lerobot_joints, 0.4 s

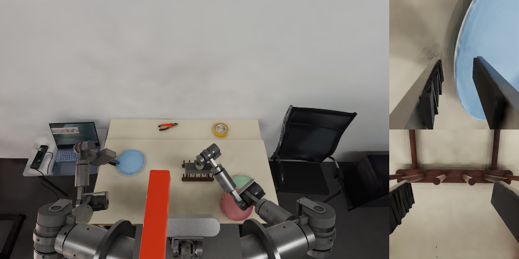R joints 139 -99 -112 -68 -1 113 38, 437 -67 132, 17 0 -99, 0 -100 0, 66. L joints 53 71 -104 -67 -29 102 -13, 551 492 34, 9 -49 -87, 15 -85 50, 25. Camera -131 -3 1478, 56 -3 -83, -1 -100 2
{"right_j1.pos": 138.7, "right_j2.pos": -99.4, "right_j3.pos": -112.1, "right_j4.pos": -67.7, "right_j5.pos": -1.5, "right_j6.pos": 113.1, "right_j7.pos": 37.9, "right_grip.pos": 69, "left_j1.pos": 52.7, "left_j2.pos": 71.4, "left_j3.pos": -103.8, "left_j4.pos": -67.1, "left_j5.pos": -29.3, "left_j6.pos": 102.5, "left_j7.pos": -12.9, "left_grip.pos": 26}

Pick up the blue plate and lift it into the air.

{"right_j1.pos": 138.7, "right_j2.pos": -99.4, "right_j3.pos": -112.1, "right_j4.pos": -67.7, "right_j5.pos": -1.5, "right_j6.pos": 113.1, "right_j7.pos": 37.9, "right_grip.pos": 69, "left_j1.pos": 52.9, "left_j2.pos": 71.6, "left_j3.pos": -103.6, "left_j4.pos": -66.9, "left_j5.pos": -29.1, "left_j6.pos": 102.0, "left_j7.pos": -12.7, "left_grip.pos": 26}
